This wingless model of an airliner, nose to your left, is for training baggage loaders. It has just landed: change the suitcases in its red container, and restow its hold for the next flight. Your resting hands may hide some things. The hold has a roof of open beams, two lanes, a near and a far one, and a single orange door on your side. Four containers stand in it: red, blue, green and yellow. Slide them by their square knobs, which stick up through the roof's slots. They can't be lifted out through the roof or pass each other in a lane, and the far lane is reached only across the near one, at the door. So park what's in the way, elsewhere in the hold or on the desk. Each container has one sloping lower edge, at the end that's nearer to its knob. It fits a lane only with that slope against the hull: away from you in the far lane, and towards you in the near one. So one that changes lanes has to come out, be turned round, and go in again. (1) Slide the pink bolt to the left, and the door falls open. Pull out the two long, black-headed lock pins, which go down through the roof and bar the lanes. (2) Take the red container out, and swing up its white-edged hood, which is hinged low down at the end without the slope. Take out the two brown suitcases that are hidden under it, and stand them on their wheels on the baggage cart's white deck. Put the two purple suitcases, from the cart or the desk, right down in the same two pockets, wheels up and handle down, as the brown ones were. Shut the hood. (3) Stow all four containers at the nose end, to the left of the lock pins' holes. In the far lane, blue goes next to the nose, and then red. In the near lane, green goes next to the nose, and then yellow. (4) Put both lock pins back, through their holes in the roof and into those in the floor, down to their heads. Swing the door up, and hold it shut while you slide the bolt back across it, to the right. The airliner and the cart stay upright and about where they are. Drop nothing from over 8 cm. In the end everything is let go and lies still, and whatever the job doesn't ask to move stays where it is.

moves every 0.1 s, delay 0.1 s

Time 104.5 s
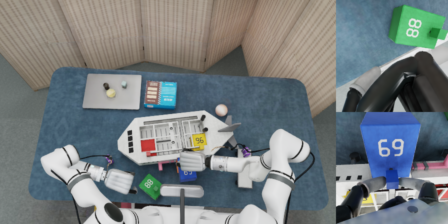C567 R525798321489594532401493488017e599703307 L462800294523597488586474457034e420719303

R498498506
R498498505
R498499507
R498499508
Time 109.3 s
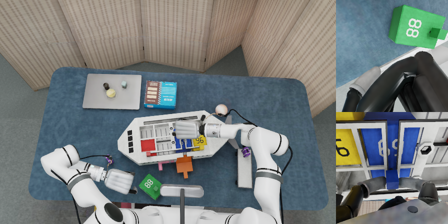C567 R521797355489594533401493488017e585707312 L462800294523597488586474457035e420719303

R498500507
R498500507
R497501506
R497501506
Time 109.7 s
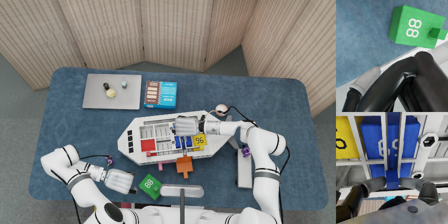C567 R521797358489594533401493488017e584709313 L462800294523597488586474457035e420719303

R498500506
R498500506
R498500506
R498500506
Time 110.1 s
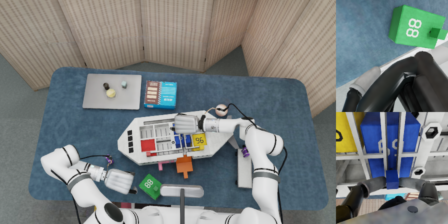C567 R520797361489594533401493488017e583710313 L462800294523597488586474457035e420719303

R498500507
R498500507
R498500506
R498500506
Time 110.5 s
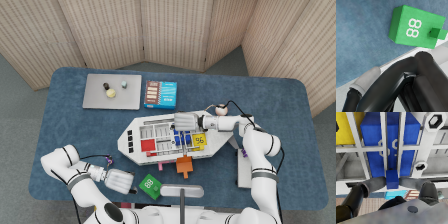C567 R520797364489594533401493488017e582712313 L462800294523597488586474457035e420719303

R498500506
R498500507
R498501507
R498501506
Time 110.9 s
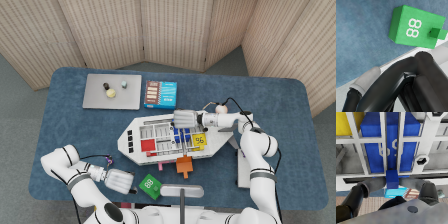C567 R519797367489594533401493488017e580715313 L462800294523597488586474457035e420719303

R499501506
R499501506
R499501507
R498501506
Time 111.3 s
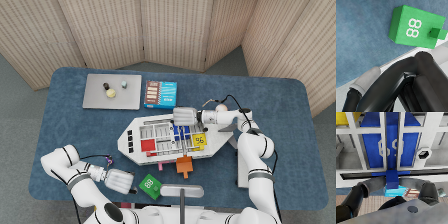C567 R519797370489594533401493488017e579719312 L462800294523597488586474457035e420719303

R499501506
R499501502
hold
hold
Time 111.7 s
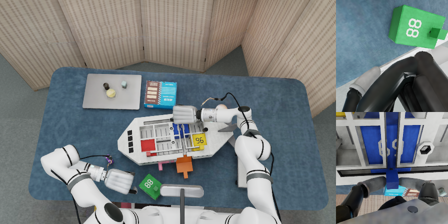C567 R519798372489594533401493488017e577722312 L462800294523597488586474457035e420719303

hold
hold
R500499501
hold
R497499501
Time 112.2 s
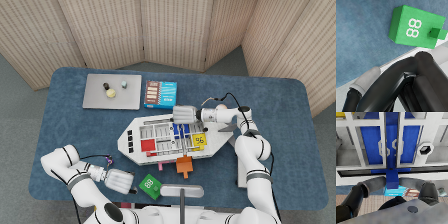C567 R519797372489594533401493488017e577722312 L462800294523597488586474457035e420719303

R494499499
R492500499
R492499500
R492499500
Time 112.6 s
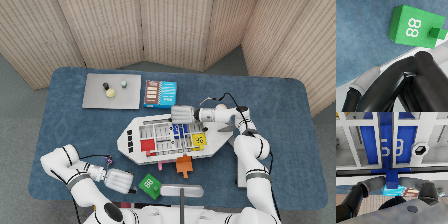C567 R517798372489594533401493488017e576722312 L462800294523597488586474457035e420719303

R493499499
R497499500
hold
hold
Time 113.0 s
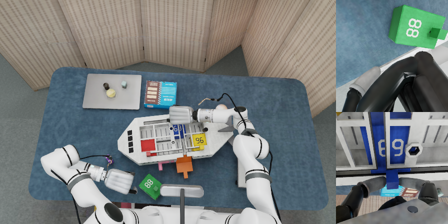C567 R515798371489594533401493488017e575721312 L462800294523597488586474457035e420719303

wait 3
R492499498
R484499496500501500490
R476499494
R473499496
R472499495
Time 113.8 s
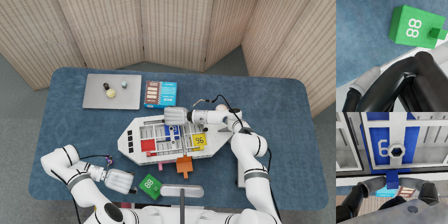C567 R508797370490594533401493489017e572718313 L462800294523597488586474457035e420719303

R471500494
R470500494
R470500494
R470500493
